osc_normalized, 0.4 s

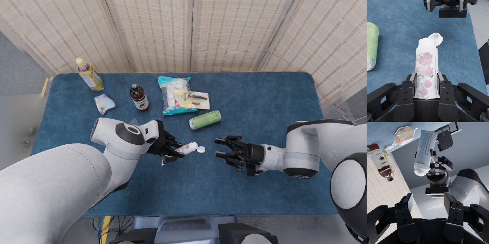R 379 -119 188, 22 97 8, -91 17 38, 50. L 388 24 136, -7 -76 -65, -97 -11 23, 29. Camera 195 17 894, 38 -1 -92, -5 -100 0

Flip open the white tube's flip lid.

[-0.069, -0.305, 0.090, 0.000, 0.000, 0.000, -0.17, -0.096, -0.294, -0.264, 0.333, 0.355, -0.205, 1.00]
